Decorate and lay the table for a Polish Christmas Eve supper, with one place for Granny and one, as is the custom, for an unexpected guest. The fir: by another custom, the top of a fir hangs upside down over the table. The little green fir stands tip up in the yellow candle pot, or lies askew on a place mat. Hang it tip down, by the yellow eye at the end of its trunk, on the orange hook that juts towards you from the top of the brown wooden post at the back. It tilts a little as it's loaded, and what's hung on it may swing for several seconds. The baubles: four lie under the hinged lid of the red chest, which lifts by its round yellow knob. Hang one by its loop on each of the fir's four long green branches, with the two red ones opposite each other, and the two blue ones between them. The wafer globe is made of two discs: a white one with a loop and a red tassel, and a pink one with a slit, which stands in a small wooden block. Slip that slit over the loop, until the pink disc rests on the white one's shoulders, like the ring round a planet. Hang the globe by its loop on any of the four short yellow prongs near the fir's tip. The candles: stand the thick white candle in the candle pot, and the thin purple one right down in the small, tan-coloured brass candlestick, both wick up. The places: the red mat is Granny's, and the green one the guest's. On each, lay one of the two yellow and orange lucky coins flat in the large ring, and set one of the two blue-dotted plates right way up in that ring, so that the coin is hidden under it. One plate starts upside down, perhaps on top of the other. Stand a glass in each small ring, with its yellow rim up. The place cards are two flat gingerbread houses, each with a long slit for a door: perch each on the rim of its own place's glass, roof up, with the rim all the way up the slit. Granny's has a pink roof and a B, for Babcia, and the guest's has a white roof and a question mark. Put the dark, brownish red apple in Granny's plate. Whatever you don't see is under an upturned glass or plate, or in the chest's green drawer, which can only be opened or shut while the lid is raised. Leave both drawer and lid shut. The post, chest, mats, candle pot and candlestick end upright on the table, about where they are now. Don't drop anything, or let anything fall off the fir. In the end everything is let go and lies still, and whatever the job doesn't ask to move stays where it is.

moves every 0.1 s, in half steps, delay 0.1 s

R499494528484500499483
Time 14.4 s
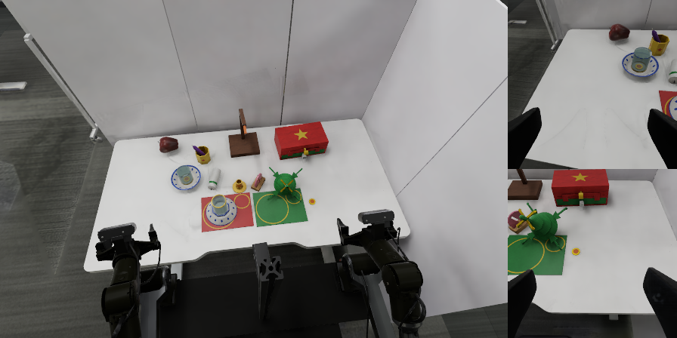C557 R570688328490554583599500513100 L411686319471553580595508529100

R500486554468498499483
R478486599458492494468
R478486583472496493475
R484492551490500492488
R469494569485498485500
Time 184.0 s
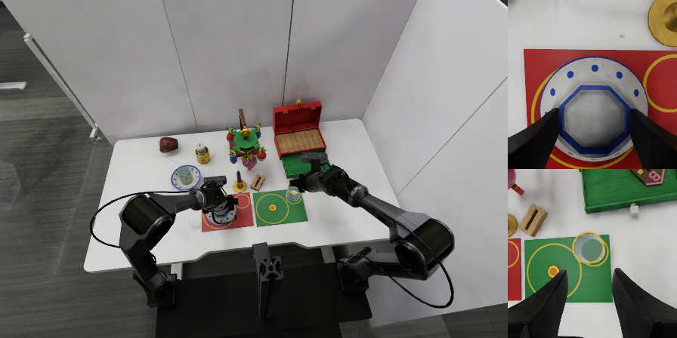C557 R539706367485587547599513508042 L465739361494597524599502515063

R450496502481492517500 L500462500
R402484508469484533493 L499422518503492486490
R369474510462476544493 L498390538503486472490
R351456517466470555491 L488364553504474450490
R349444519471466561494 L479352557505466436490
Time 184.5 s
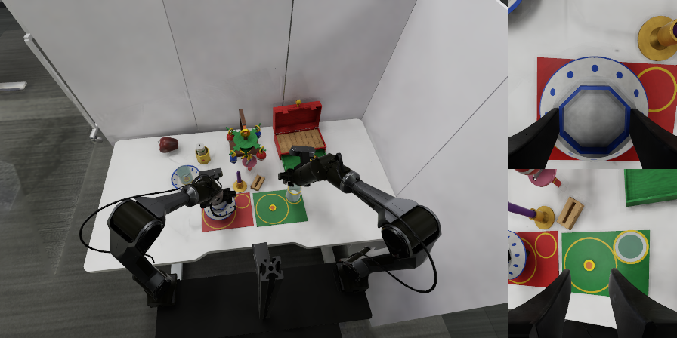C557 R520701369460587528592538513033 L463725366504597525597490523063

R357426528481466565493 L480344551505466424490
R364416534489466568495 L486340545510470418490
R376400540499468570494 L500336548516482413490
R384390545505470572500 L512332553524490411490
R404382552513476573500 L523344573534504415490
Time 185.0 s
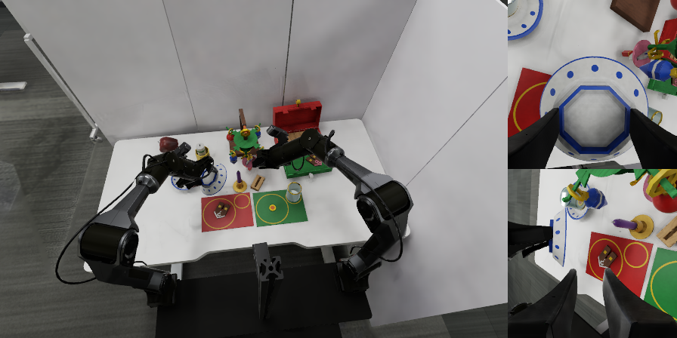C557 R493684378421560511560575526024 L458696377548581534569441543063

R417378554519478573500 L530356587542512422490
R442402543517484557500 L530396581539516442490
R463424532514488543500 L527436567532516459490
R479456515507492524500 L520464539521512479490
R490478504503494512500 L513476519513508489490
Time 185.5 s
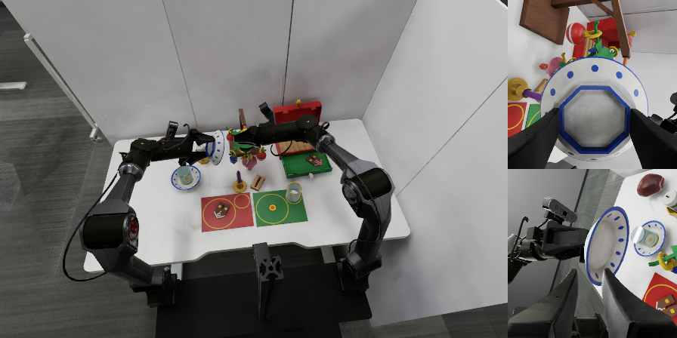C557 R482667388404527509528588538024 L461680391575549544543413525063

R494490496502494506500 L510478506508504494490
R496494494502494504500 L508480504506504496490
R496494494500494504500 L506482504506504496490
R496494494 L506480504506502496490
R496496496 L506486502504502496490
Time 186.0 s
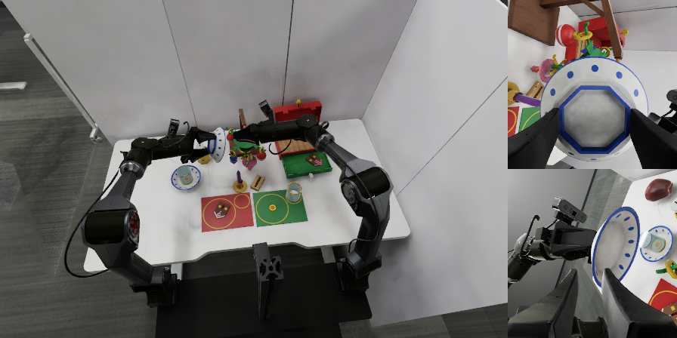C557 R482666388403525508526589539024 L462679392576547544542412522063

R498496498 L504490500
L502494500
hold
hold
hold
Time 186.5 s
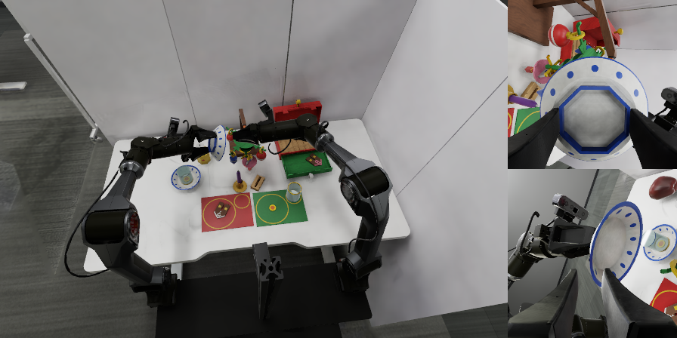C557 R482666387403524507525589539024 L463677392577546544541411521063

hold
R488502501500502498500
R476502501
R468504501
R462510502498502496500
R460512502
R462512502
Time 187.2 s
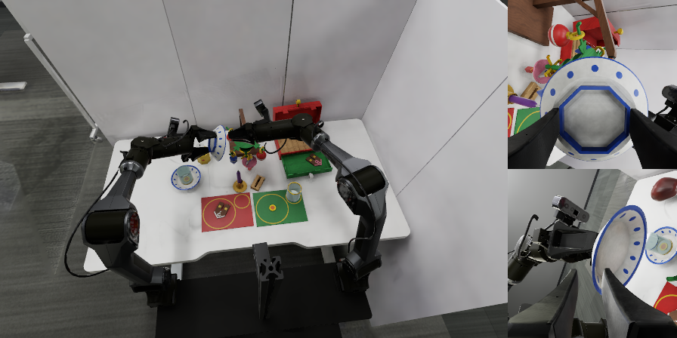C557 R477666388403524507525589539024 L463677392577546544541411521063

R468514503
R474514503
R478512503
R482510501
R488508501
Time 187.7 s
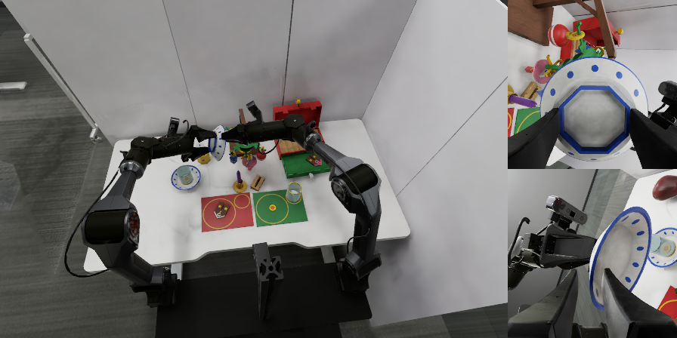C557 R472668389403525507525589538024 L463677392577546544541411521063

R492506500
R494504500
R494502500
R494502500500504498476
R494502500500504498476
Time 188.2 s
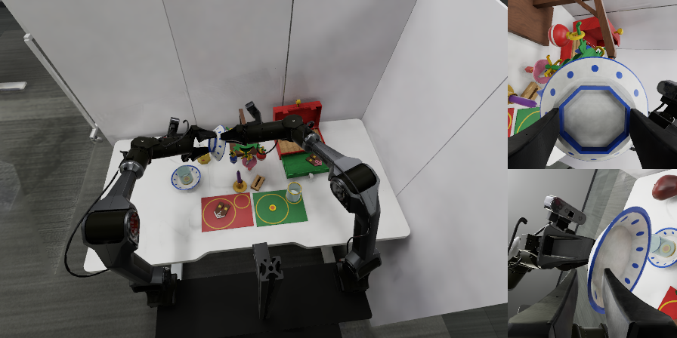C557 R472668389403525507526589538009 L463677392577546544541411521063

R494502498500502498491
R496502498
R498502498
hold
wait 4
L500500500500500500520
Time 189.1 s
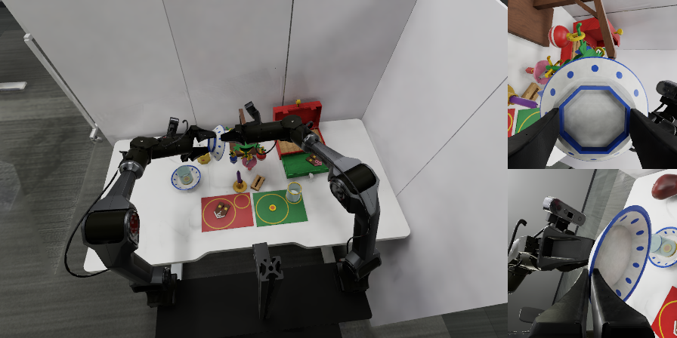C557 R471668389403525508526589537003 L462677392577546545541411521063

L500500500500500500520
L500500500500500500516
R504496502
R504494502494502504498
R504494502494502504498
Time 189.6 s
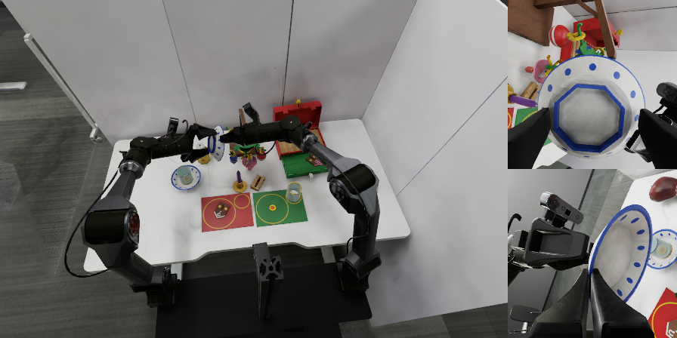C557 R470669388404527508528587541003 L462677392577546545540411522082

R504494502494502504498
R502496500 L484492489
L469484481
L454484458502502510500
L443490437499502520500
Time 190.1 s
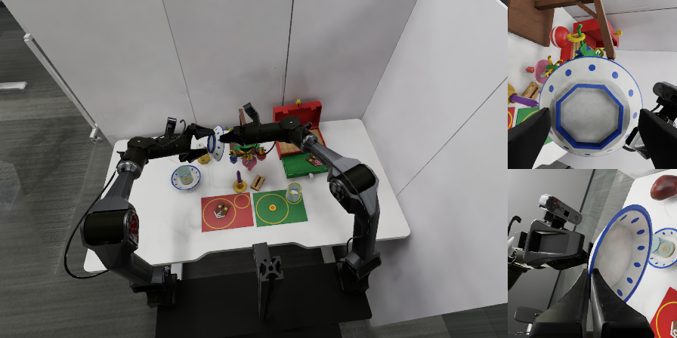C557 R470669388404526508527588538003 L459675391577546545541411521082

R497520488497494486498 L446532407500502548500
R493546478493488474498 L451572386499500572500
R492580446494482448498 L439588381506500588500
R492608418495476428498 L421586390514498595500
R501614388506472414498 L406566408524500593500
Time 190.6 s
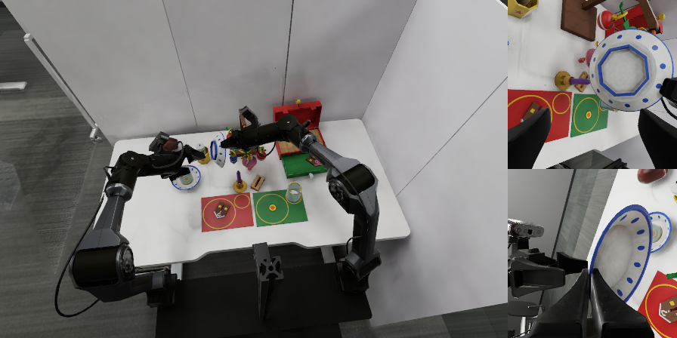C557 R470679382412547500544582537003 L448685369550573546577438516082

R516606375514472413498 L398550419532502592500
R542590374528472415498 L401526435540504588500
R560580375538472418498 L406512446544508584500
R581578394546472422498 L429500467537508562500
R592578410551470424498 L451494480530506545500
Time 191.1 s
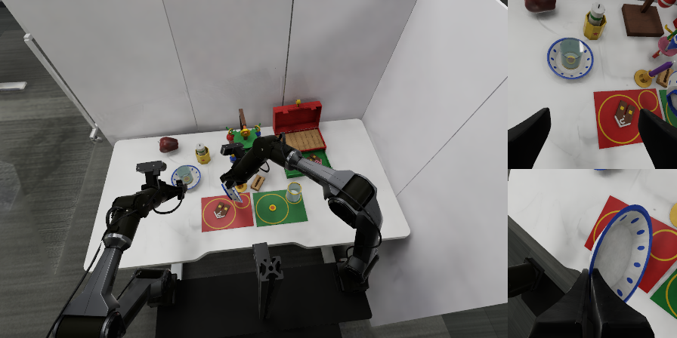C557 R480699351459591498571533562003 L429691354505575565600492501082

R601578438557470428498 L474494493519504525500
R604576459561468431498 L488496497511500513500
R601576487565468437498 L494500500506500504500
R594574506567466441498
R577574527569462445498 L496500500
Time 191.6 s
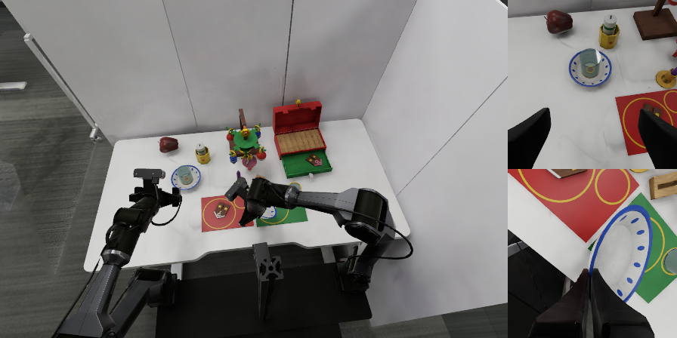C557 R501715342500596528558477578003 L428690354501572569600500499082

R562574541568456449498
R542590548566450455498
R528606547560446457498
R507598532539458472498
R495582518521472485498
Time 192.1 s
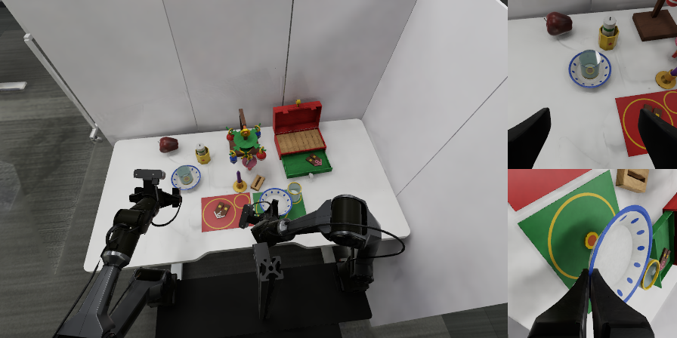C557 R513734350514574566519432571003 L428690354501571570600500499082

R488558507508484496498
R488544501504490500498
R492528500502492500498
R494518498502494498498
R496512498500494498498
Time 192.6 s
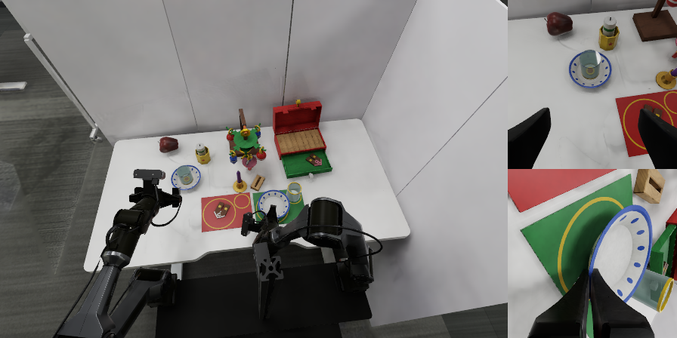C557 R512741351512571569516430569003 L428690354501571570600500499082

R496510498500494496498
R496508498500494496498
R496508498500494496498
R494506498500494498498
R496504498
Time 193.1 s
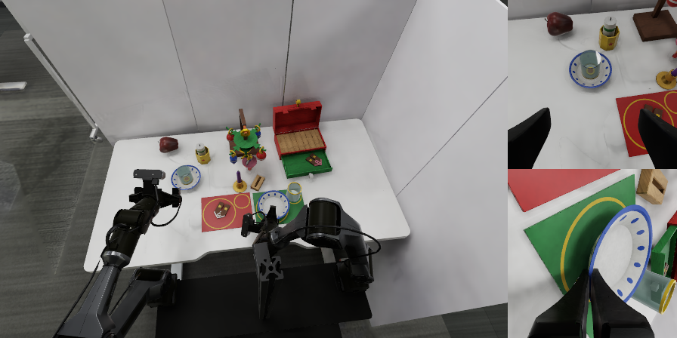C557 R512742351511571569514430570003 L427690354501571570600500499082

R498504498
hold
hold
R500502498500500500514
R500502498500500500514
